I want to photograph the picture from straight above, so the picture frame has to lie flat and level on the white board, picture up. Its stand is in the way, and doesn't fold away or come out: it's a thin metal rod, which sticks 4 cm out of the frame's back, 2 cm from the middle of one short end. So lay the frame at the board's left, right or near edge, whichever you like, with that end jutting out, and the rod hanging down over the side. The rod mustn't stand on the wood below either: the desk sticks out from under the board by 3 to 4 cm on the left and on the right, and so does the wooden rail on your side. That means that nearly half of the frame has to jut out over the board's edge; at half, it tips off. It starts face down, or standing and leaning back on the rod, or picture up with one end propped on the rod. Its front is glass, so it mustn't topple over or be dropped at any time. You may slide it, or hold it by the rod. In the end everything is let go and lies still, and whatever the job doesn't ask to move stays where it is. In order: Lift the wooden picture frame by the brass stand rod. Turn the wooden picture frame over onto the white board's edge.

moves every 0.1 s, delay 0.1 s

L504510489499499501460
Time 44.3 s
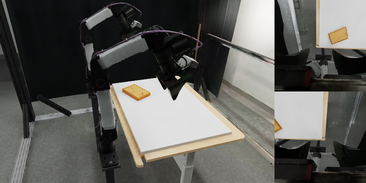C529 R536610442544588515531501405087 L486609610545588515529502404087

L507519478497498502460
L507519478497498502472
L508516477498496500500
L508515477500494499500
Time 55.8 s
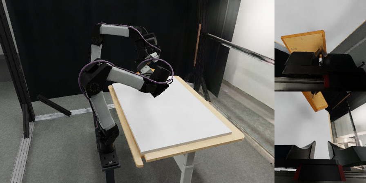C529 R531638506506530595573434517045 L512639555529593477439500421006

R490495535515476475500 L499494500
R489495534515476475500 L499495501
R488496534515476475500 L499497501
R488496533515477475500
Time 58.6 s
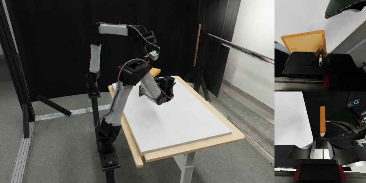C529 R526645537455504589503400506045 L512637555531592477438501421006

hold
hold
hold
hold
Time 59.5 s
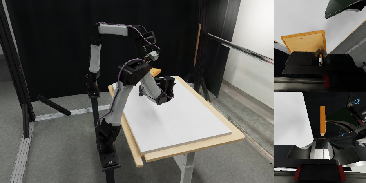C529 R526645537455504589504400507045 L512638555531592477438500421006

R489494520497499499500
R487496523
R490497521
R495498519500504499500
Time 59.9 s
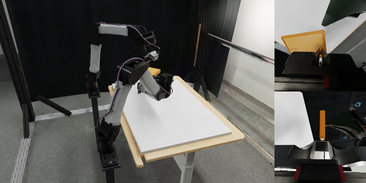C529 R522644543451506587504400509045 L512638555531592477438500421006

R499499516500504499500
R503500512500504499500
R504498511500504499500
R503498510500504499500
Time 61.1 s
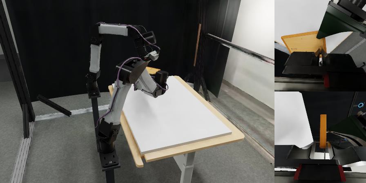C529 R517645551451508587503401511045 L512638555531592477438500421006

R505496503502503499500
R505496503502503499500
R504497503501503499500
R503497502
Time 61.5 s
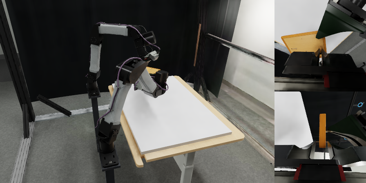C529 R518645551452507587503401510045 L512638555531592477438500421006

R501498501
R500498500
R500498500
hold
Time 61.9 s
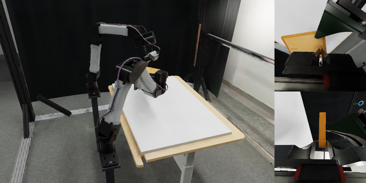C529 R518645552454507588503401510045 L512638555531592477438500421006

hold
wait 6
R500499500500500500460
R500499500500500500460
R500499499500500500473
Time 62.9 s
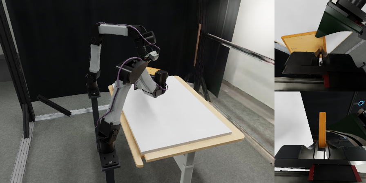C529 R518645552454507588503401510025 L512638555531592477439501421006

R500500499500500500480
R500500499500500500480
R500500499500500500480
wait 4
L501500499500500500540
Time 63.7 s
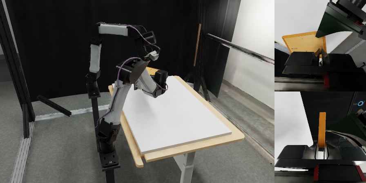C529 R518644552453507588503400510022 L512638555531592477439501421006

L501500499500500500540
L500500499500500500529
R500497500 L500500500
R500497500
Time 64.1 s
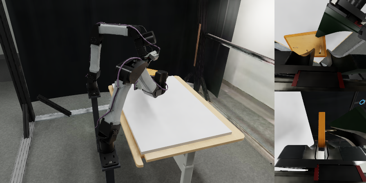C529 R519645552454508588504401511021 L512638555531592477439501421044

R500497500
R500497500
R500497500
R500497500
R500497500 L496488503
R500497500 L492476506
R500497500 L487464509
R500497500 L482460512
R504496494499501503490 L475465521501497503500
R507495489497503507490 L470471529501494505500
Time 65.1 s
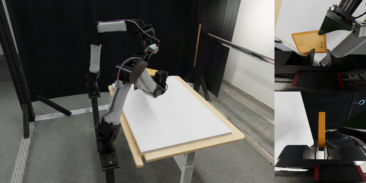C529 R519645552454508589504401511021 L512627557535591476440503420044

R507495488496503508490 L470479528501494505500
R510491483495505511490 L471482532501491504500
R514485479495507513490 L472485535500488503500
R513484479495506513490 L474488534500487502500
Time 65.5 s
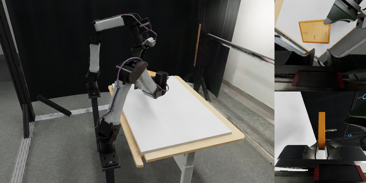C529 R520646549456508590513402515021 L506621566536591480448502415044

R515486478495507516490 L474489536500485502500
R515488477494508518490 L472492536500483503500
R512492479494506516490 L475497530500485504500
R513489478494507517490 L475498532500483505500
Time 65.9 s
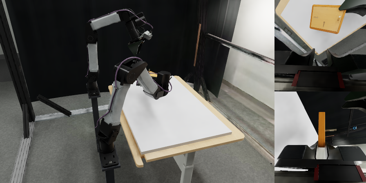C529 R525644543462507592528406519021 L502615578542590485462503408044

R515488477494508518490 L474497533499482505500
R510491480495506517490 L477499528500484505500
R512493478494507519490 L476497530500483504500
R513495476493508521490 L475494531500482503500
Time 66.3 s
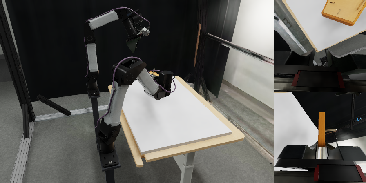C529 R530641537468506595543412520021 L498613589543590492478502403044

R510495480495506517490 L478496526499484503500
R512494477495507519490 L482497515500490503500
R513496475494508522490 L488498502500496503500
R515496471494509525490 L490499499500498503500
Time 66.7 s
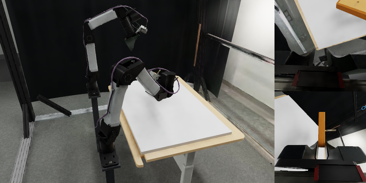C529 R534641531475505597558421520021 L494613596544590498491502400044

R517495469495510526490 L491499499
R515496469495510528490 L491498499
R514498470495510529490 L493498499
R514498471496510529490 L495497499
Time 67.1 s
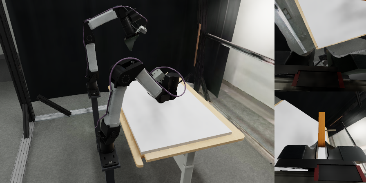C529 R541640522485505599576437514021 L493613596542591498492501400044

R514498470497510529490 L497498500
R514500470498510529490
R514501470498510530490
R513500471500510529490
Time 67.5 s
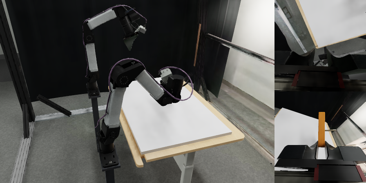C529 R547640513496504600591458506021 L491612596541591499493502400044

R513499471501510528490
R514499471502510528490
R515498471502510527490
R516499471503510527490
